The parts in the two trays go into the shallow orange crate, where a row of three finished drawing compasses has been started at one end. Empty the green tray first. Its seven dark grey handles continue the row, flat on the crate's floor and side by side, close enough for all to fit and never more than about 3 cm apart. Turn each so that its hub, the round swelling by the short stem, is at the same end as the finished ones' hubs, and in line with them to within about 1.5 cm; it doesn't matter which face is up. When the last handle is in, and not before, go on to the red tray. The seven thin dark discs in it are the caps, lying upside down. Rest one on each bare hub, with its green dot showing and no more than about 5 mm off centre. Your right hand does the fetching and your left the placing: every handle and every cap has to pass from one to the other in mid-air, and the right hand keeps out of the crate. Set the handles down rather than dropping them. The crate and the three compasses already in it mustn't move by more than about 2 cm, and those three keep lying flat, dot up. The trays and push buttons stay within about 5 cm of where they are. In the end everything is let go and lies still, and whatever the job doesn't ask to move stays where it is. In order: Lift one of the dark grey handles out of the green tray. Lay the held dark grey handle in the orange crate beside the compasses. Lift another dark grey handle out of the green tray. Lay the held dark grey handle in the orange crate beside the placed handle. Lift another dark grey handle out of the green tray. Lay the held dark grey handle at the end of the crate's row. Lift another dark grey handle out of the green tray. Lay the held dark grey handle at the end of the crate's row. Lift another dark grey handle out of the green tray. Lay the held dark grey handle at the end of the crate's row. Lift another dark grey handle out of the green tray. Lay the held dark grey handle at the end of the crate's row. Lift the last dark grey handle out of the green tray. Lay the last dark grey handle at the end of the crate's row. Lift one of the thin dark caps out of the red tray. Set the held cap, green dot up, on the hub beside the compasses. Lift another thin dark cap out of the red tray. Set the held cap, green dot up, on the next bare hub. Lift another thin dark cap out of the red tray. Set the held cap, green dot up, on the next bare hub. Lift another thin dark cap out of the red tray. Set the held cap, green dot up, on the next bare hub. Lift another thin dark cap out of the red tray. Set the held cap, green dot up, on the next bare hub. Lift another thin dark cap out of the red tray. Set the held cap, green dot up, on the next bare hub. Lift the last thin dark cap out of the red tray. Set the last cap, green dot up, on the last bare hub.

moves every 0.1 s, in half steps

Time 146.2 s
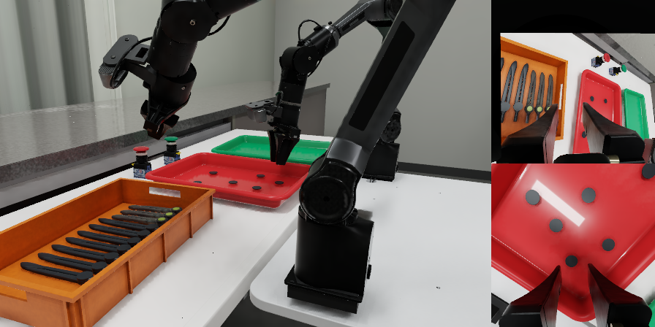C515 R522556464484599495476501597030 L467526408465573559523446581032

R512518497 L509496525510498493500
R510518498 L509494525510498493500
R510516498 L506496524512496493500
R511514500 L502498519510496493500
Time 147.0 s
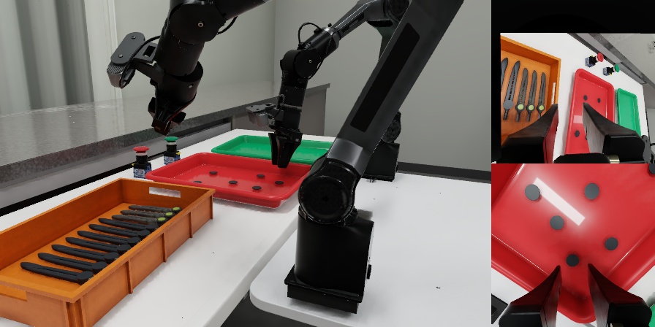C515 R523558464485599496474500597030 L469525411465571562522442579032

R504506500 L496504511504498494500
L495504509504498494500
L496502506
L497500503
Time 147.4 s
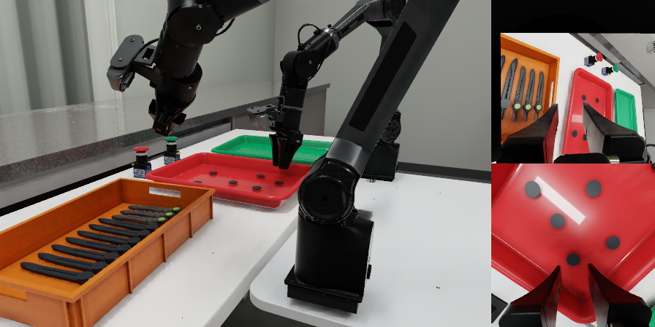C515 R523559463486599495474501597030 L469525411466570563520441578032

L497498503
hold
hold
hold
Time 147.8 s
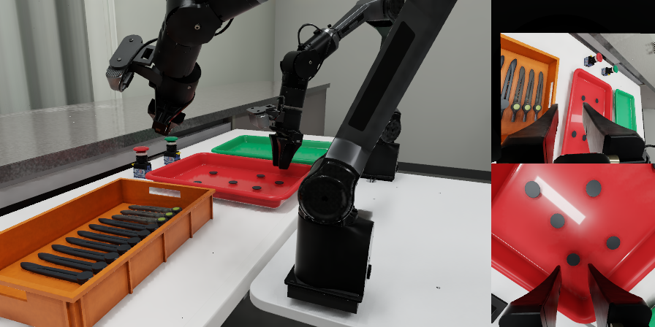C515 R523559463486599495474501597030 L468525412467570563520440578032

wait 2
R500510500
R500520500
R502528499
R501530497
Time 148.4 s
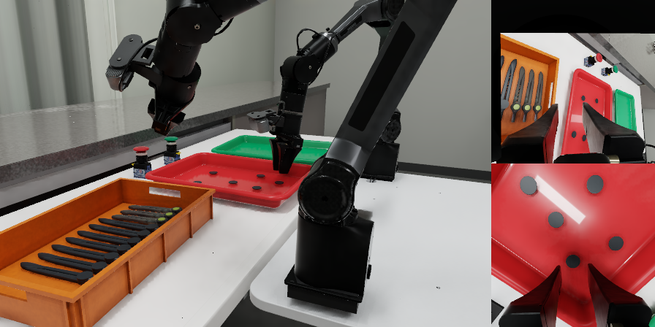C515 R524562464486599495474501597030 L468525412466570563520440578032

R499528498
R498526496
R498516496
R499514498
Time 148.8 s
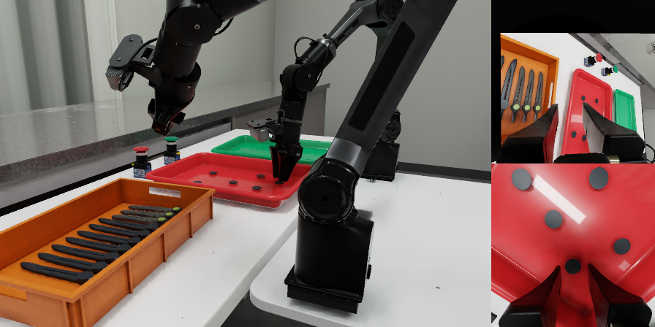C515 R524566464486599495474501597030 L468525412466570563520440578032

R501514497
R501512497
R501510497
R499510498
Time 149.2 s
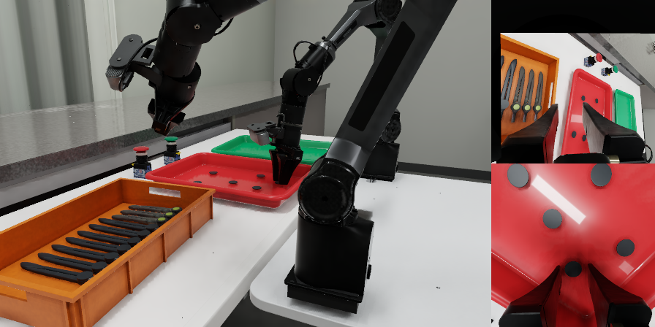C515 R524568463486599495474501596030 L468525412466570563520440578032

R499510498
R499510498
R501510497
R502510499
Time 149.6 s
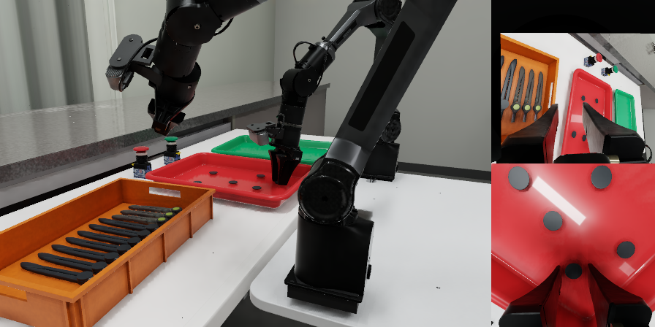C515 R523568463485599495474501596030 L468525412466570563520440578032

R504510498
R504510500
R504510500
R504508500
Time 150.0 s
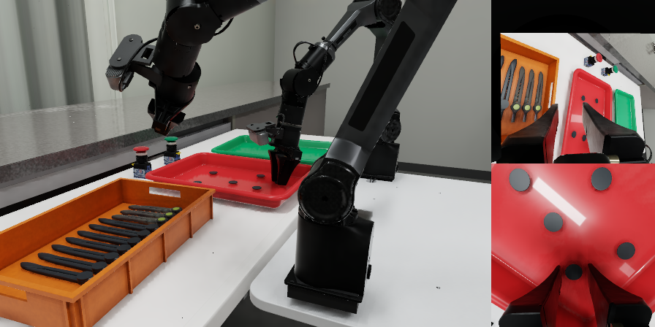C515 R523568463485599495474501596030 L468525412466570563520440578032

R504508500501500497484
R504508500501500497484
R507508501501500497491
R507508501501500497495
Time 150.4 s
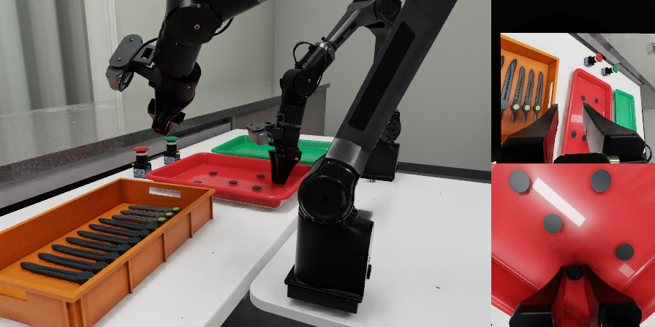C515 R523568463484599495473501596020 L468525412466570563520440578032

R507508501501500497495
R507508501501502497495
R507508501501502497505
R507508501
R507508501
R507508501
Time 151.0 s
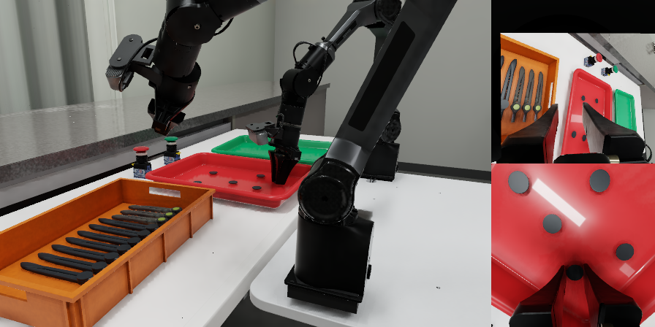C515 R522568463484599495474501597020 L468525412466570563520440578032

R507508501
R507508501
R507508501
R507508501
R507508501
R507508501
R507508501
R507508501
R507508501
R507494501 L512498508503500492500
R506478499499500498500 L522496516508498483500
R503462497487502501500 L540492526513498470500
R499444492478504505500 L550490535516498462500
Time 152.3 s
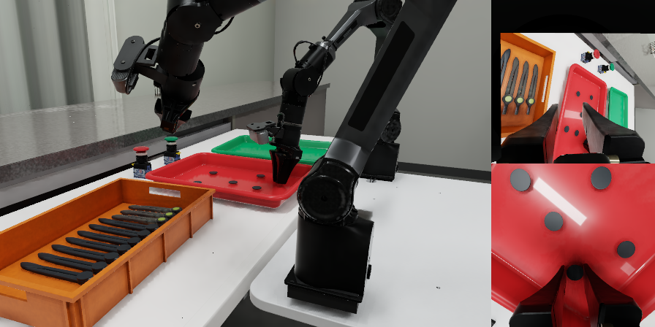C515 R523567463485599492475504597020 L472524414472571565513435575032

R491424484466506513500 L559486540518498457500
R487412481460508518500 L562482543519498453500
R491408480456510519500 L563478544518498451500
R493406479454510520500 L565476544520498450500
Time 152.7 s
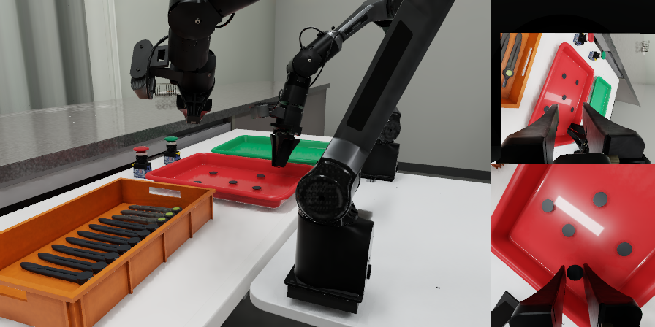C515 R522556460476594474480522595020 L480521421487569571496428569032

R494402476454508520500 L565472544519496448500
R496400476453508523500 L565470544521496447500
R498398475453508523500 L565464544521498447500
R500396474451508524500 L565462544521498447500
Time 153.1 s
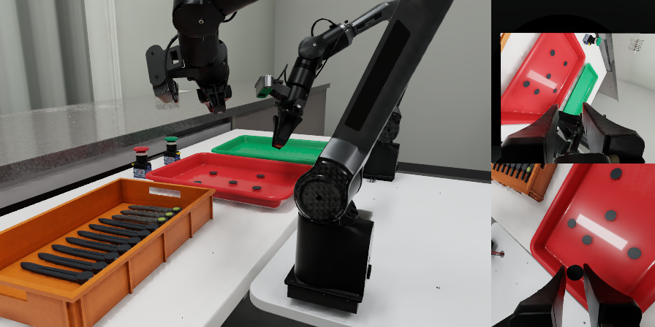C515 R521543458465582455482541589020 L489516427501563578475425561032

R502390475451508522500 L565458544520498445500
R504386474451508522500 L564454542520500445500
R505382476450506520500 L563452540520500445500
R507380477450506520500 L562450536520500445500
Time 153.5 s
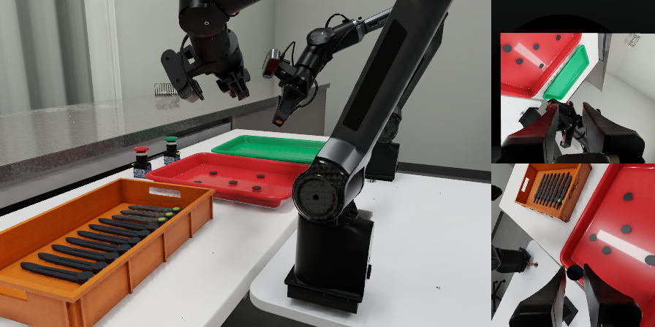C515 R521529456454566441483559579020 L497510434514554583455429554032

R506406480461504515500 L546462526515500459500
R508404479461502515500 L545460524515502459500
R506396480457502517500 L548456525516502456500
R506404480461500515500 L543460523514502461500
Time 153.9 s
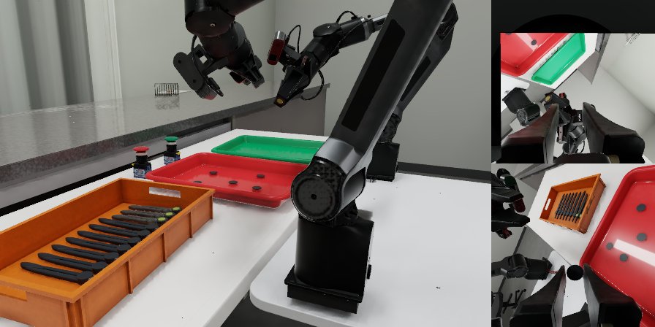C515 R521518455447553434483570569020 L503505438521545587441435548032

R504392479457500517500 L545454524516502456500
R499378478451500517500 L548448525519502453500
R491360475445500520500 L553438527520502445500
R485350472442498521500 L555434526521502443500
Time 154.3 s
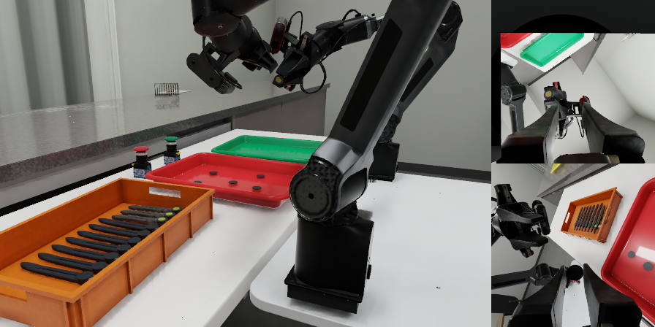C515 R520506454442536427482581555020 L508498443527533590428445542032

R478360466443494520500 L553438521519504444500
R477374462444492518500 L547442519519504448500
R484404468458490514500 L534458509514504463500
R496428476473490512500 L525472502511504475500
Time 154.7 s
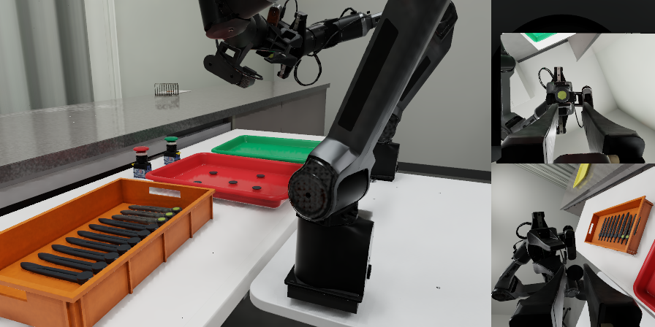C515 R515496451439519423479590538020 L512492446532521592417458538032

R504442483481492513500 L518482496506504484500
R507446486485492511500 L515486495506504489500
R507448486485492511500 L515486495506506489500
R508448488485492511500 L515486494507506490500
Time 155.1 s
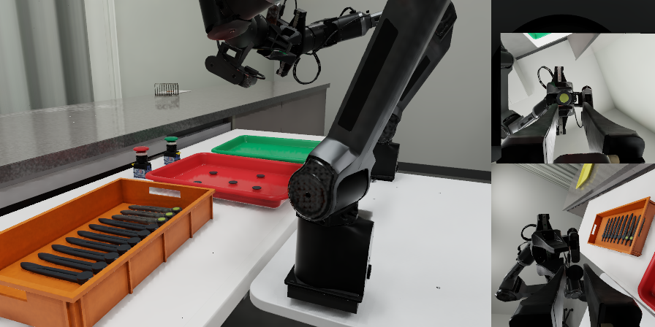C515 R515493451439516422478591536020 L513491446532519593416461538032

R508456488487492510500 L515488494506506493500
R509470490490494507500 L511492495504504494500
R505484496495496504500 L507494497
R504494498 L504498498
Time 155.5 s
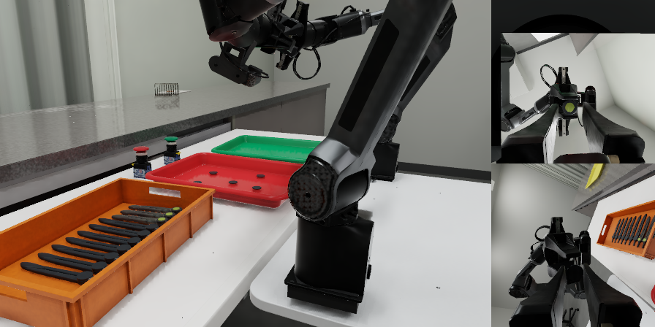C515 R516489449441510420474591531020 L514490446535517592416462538032

hold
hold
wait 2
L502500504
L503500507
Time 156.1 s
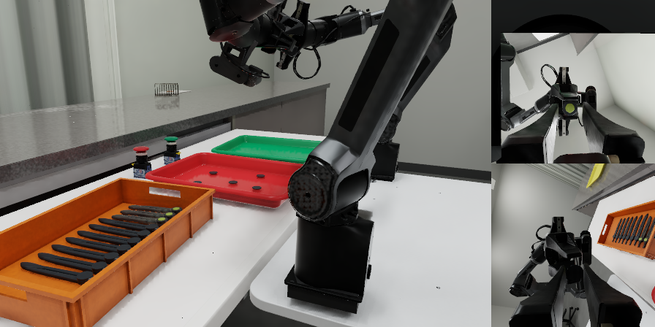C515 R516489449442510419473591531020 L515490446535516592416463539032

L504500509
L501500513
L500500515
L498500516
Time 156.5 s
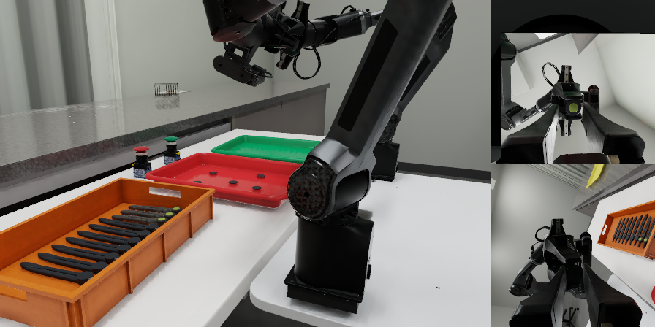C515 R516489449442510419473591531020 L516489447536516592416463539032

L496500515
L496498515
L495498513
L494498511
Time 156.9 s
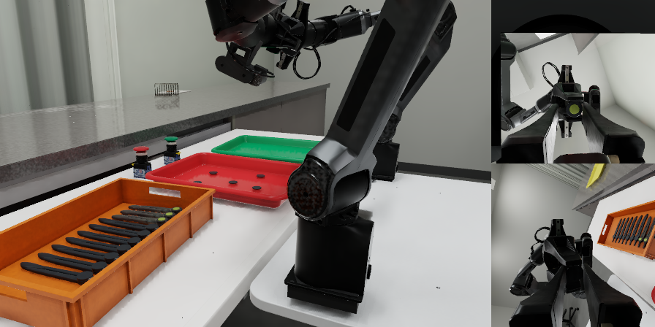C515 R516489449442510419473591531020 L517489448536516592416463539032

L493498510
L492500508
L492500508
L494500507
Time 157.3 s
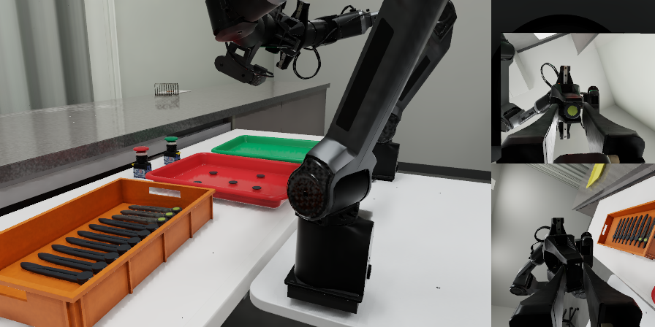C515 R516489449442510419473591531020 L517489449535516592416463539032

L495498504
hold
L500500500501500502483
L500500500501500502483
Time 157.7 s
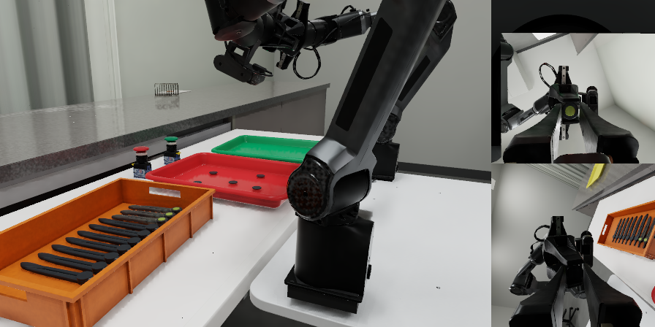C515 R516489449442510419473591531020 L516489449535516592416462538022

L500502500501500502491
L500502500501500502495
L500500500500500500495
L500500500500500500495
L500500500500500500505
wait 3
R499500498500500500514
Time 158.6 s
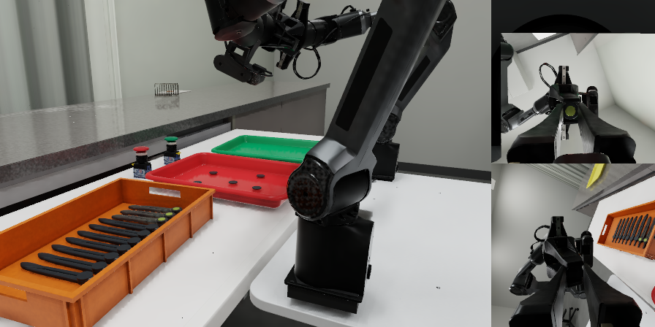C515 R516489449442510420473591531022 L516489449535516592416462538020

R499500498500500500512
R500500500500500500506
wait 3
R504502505504500498500 L493512490495498504500
R507504512508502499500 L487524480491496508500
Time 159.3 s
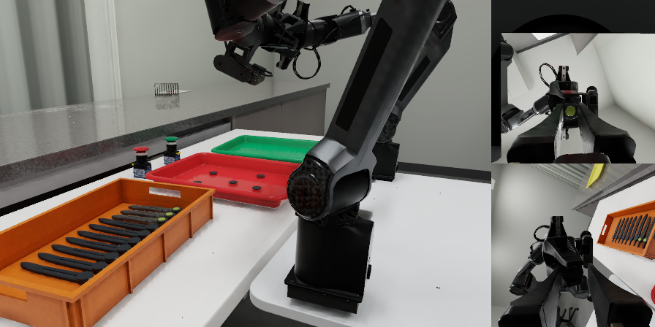C515 R516489450441511420474591532031 L516490449534517592416462538020

R513510519516502497500 L476544465480494515500
R519512522523500497500 L469560455473492518500
R516522521527498492500 L467572449465494520500
R513532520531498491500 L467578449461494521500
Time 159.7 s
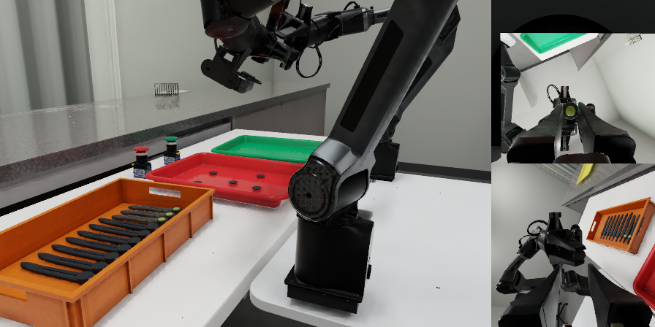C515 R519492452443522421475587543031 L510498443528533590418459540020

R506526515525498491500 L479558461472496515500
R499532513526498491500 L475556467470498515500
R492540512530498489500 L467560471463498516500
R485556511533496486500 L459568470457500521500
